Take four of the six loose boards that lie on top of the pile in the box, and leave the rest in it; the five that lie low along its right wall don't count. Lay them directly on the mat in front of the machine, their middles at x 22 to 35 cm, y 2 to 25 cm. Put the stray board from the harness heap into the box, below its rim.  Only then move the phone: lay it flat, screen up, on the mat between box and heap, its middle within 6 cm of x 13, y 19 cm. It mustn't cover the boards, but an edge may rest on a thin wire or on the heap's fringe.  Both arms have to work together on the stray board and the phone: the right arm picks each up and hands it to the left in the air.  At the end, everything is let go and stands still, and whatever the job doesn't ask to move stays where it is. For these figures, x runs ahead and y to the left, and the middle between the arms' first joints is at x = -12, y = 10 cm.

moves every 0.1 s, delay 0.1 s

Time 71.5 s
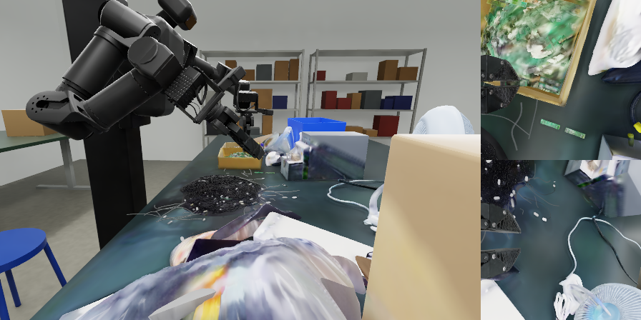C514 R515537409567569527540497408022e395511398 L509559532499600500523500403008e471468604

R494512507497493506500 L524500476500506499500
R495510508498493505500 L524502477500506499500
R495511508498494505500 L523506477500506500500
R495511507497494505500 L522509477500506500500
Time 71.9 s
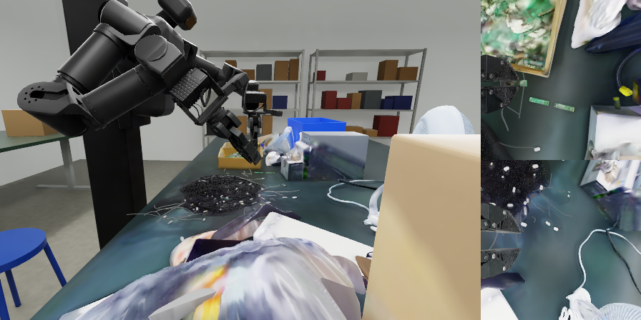C514 R512541411559575530549497413022e397507391 L518560522500600500514500401008e481470594

R495510508497493505500 L521514479500506500500
R495510508498493505500 L520517480500506499500e520501472
R495511508498494505500 L520518481500506499500e519501471
R496511507497494505500 L519517482501507500500
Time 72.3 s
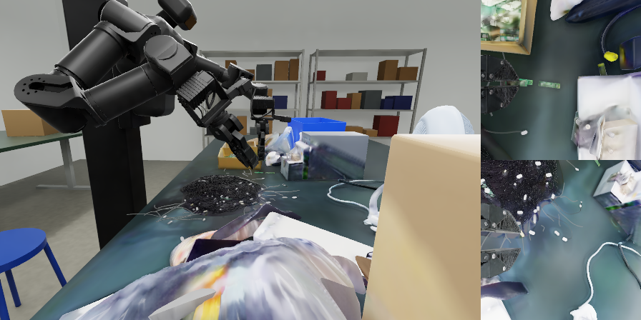C514 R510545415551580532557497418022e401504385 L525566513500600499505499400008e489472584

R498506505498496503500 L513510489501503500500
R498505504499497503500 L510510491500502500500
R496507505499496504500 L510512491500503500500
R497506504499496503500 L509513490500503500500
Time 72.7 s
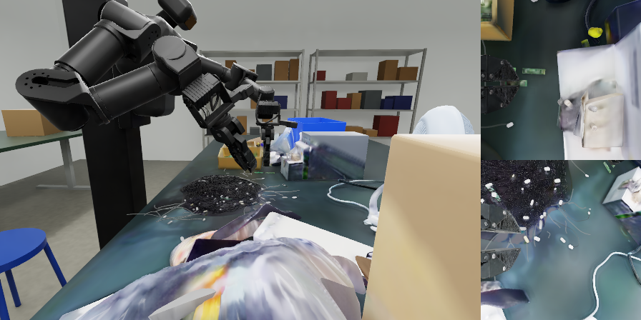C514 R509548417545583533561498421022e404502382 L531571509500600500499500400008e493473575

R498504502499498502500 L506508493
R499503503499498502500 L503508497
R498503503499498502500 L502509497500501500500
R499503502499498501500 L501509497
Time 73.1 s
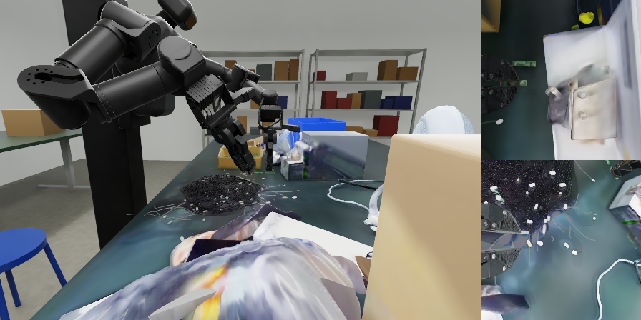C514 R508550418541585533564499423022e406501380 L533575506500600500497500400008e494475571

R498503502500498501500 L501507497
R499503502500498501500 L502506498
R499503502 L501505498500501500500
R499502502499499501500 L501505497
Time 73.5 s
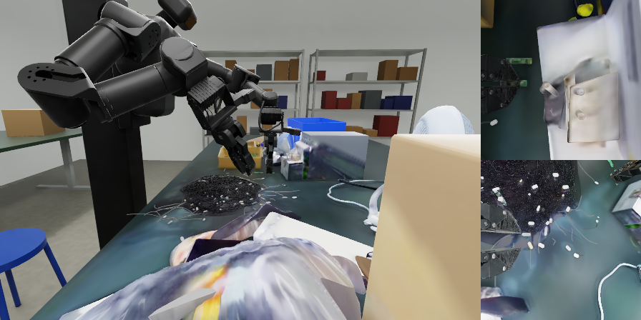C514 R508551418539586534566500425022e407500379 L533578506500600500496500400008e495476568

R499501502499498501500e506496494 L501505497
R500501501 L501504498
L501502499
hold
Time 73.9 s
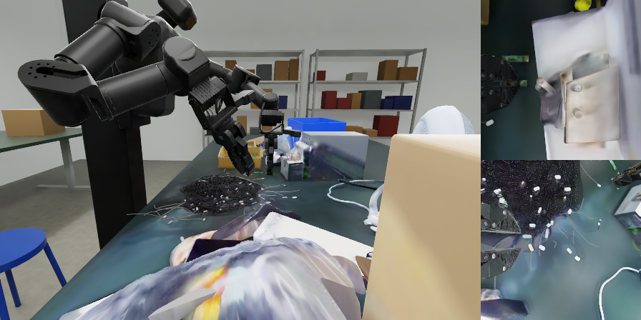C514 R507552419537587534567500426022e408499378 L534579505500600500496500400008e495477567

hold
hold
R497503503500504503500 L500500499500501500514
R493506505499508506500 L500499499500501500514
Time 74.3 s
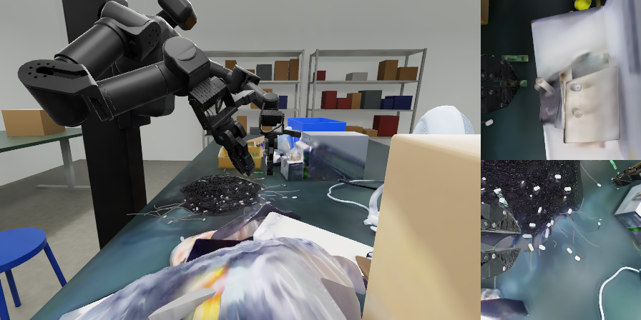C514 R507552419537587533566500425022e409500378 L534580505500600500495500400009e495477567

R492505510499509507500 L498487503500500500511
R493505509501508504500 L495475507
R497501505499506504500 L499480506
R496502501498508506500e529476475 L496482509
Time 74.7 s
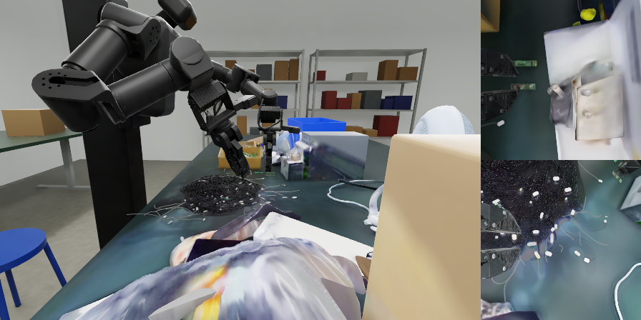C514 R504555422534589530558505419022e413502379 L532575507500600500495500400021e494475571

R496501499497511508500e533475475 L490479516
R493501501497513509500e531485485 L489475522499501499500
R491501503497515510500e527487489 L488475522
R489502504498516511500e523483486 L486477524
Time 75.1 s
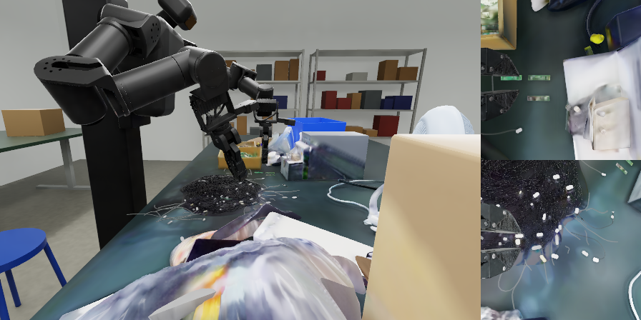C514 R502558424530592525551507414022e420497374 L528567513500600500494500400021e491471580

R488504503498516511500e520478484 L486480524
R487508501497515511500e516479486 L485485525500501500500
R488511502497511509500 L484489526
R490509506499509508500 L482494528
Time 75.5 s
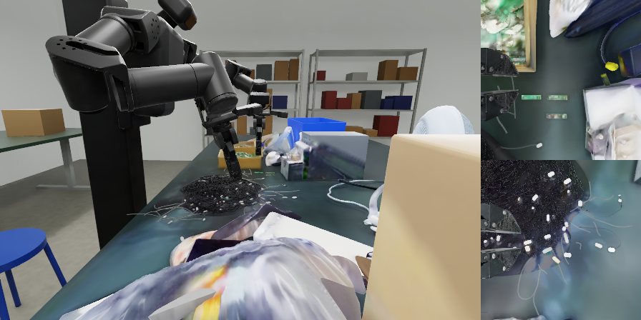C514 R498560426522596517531510405022e426491370 L521560523500600499494499400021e484467592

R491508506499509507500 L482498530
R492508506499509507500 L480500530500501500500
R491508508499509507500 L480500530
R491507508499510507500 L479500530
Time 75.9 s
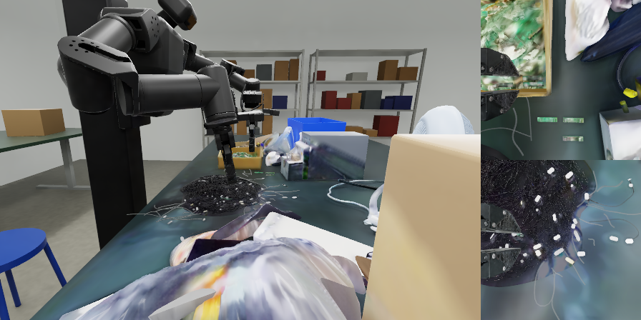C514 R494563428514598512516510402022e429492370 L514559535500600500493500400021e475464602

R491507508500509507500e506497499 L479500529500501500500
R491508508500509507500e507494497 L479501529
R491507505498509506500 L479501529e470499517
R491508507499509506500 L479500530500501501500e470498516
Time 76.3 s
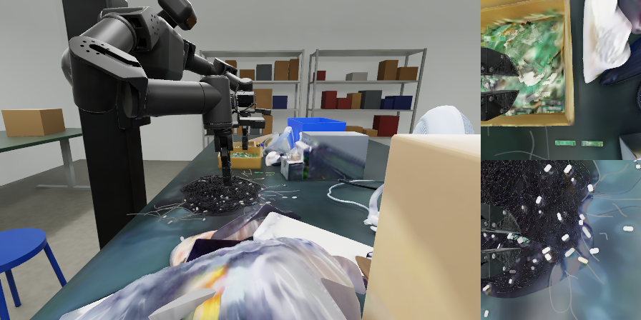C514 R491566430506599510501509400022e431492371 L506559548501600500492500400021e464462610

R491507509500509507500 L479500529
R491510507499508506500e508496499 L481500529
R494510507500506504500e510492496 L482501527
R496506502499503502500 L488501517
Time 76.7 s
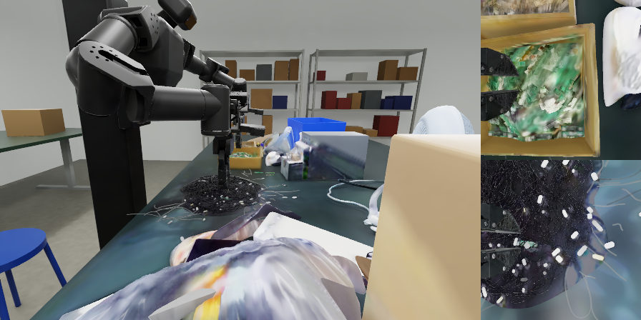C514 R487569433499600508487508401022e433493372 L498560559500600499491500400021e453460615

R497507503500503503500 L490506512
R496509503500504503500 L491509511500501500500
R496509504500503502500e507495498 L490509512
R497508503e508492496 L494509507
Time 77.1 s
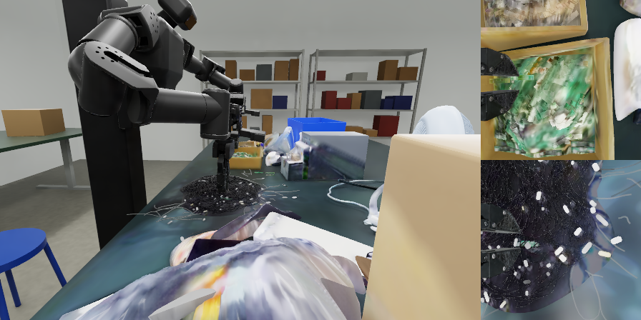C514 R486572434495600508482507402022e434493372 L494562565500600500490500400021e448459617

R499507499 L497510503
R500506500 L498510502
R500505500 L498508501
R500505502e506496499 L499507501
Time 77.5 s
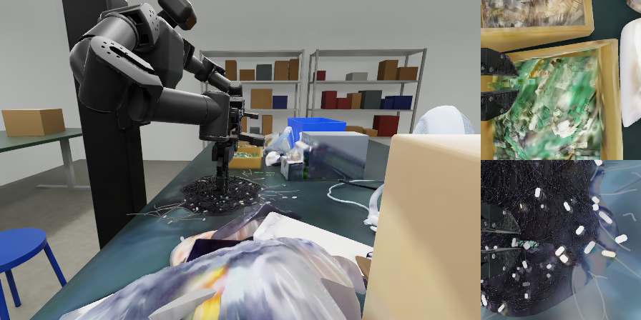C514 R485575434495600508481506402022e436491371 L493566566500600500490500401021e447459617

R499505502e507495498 L499506501
R500503499 L499505501
R501503500 L499505501
R501503500 L500505500
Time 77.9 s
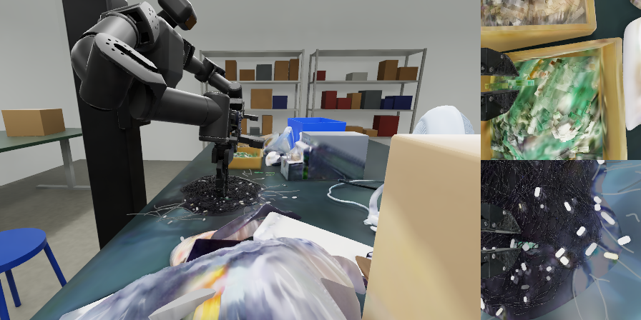C514 R485577435495600508482507402022e437490371 L493568567500600500490500400021e448460617

R500502501 L500503500
hold
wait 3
R499503501
R499505501
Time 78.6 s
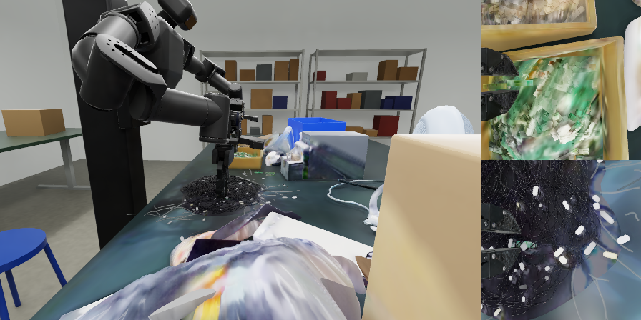C514 R485577435495600508482507402022e437490371 L493569567500600500490500400021e448460617

R499503501500500501484 L500500500500500500485
R499501501500500501484 L500500500500500500485
R500500501500500500489 L500500500500500500490
hold
